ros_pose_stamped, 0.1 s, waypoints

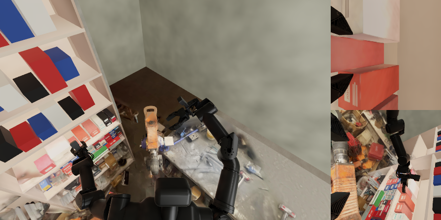R 519 35 369, -33 77 -55, 94 24 -23, 89. L 481 818 23, 54 71 -45, 79 -61 0, 72. Camera -62 17 1206, 65 4 -76, 7 -100 1
right_pose: {position: {x: 0.5188, y: 0.0352, z: 0.3689}, orientation: {x: -0.583, y: -0.661, z: -0.203, w: 0.427}}
right_gripper: {position: 0.0891}
left_pose: {position: {x: 0.4812, y: 0.8183, z: 0.0232}, orientation: {x: -0.763, y: -0.377, z: -0.470, w: 0.232}}
left_gripper: {position: 0.0717}

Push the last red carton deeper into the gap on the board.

right_pose: {position: {x: 0.5186, y: 0.0356, z: 0.3691}, orientation: {x: -0.583, y: -0.662, z: -0.201, w: 0.425}}
right_gripper: {position: 0.0882}
left_pose: {position: {x: 0.4792, y: 0.8150, z: 0.0137}, orientation: {x: -0.771, y: -0.376, z: -0.460, w: 0.228}}
left_gripper: {position: 0.0728}
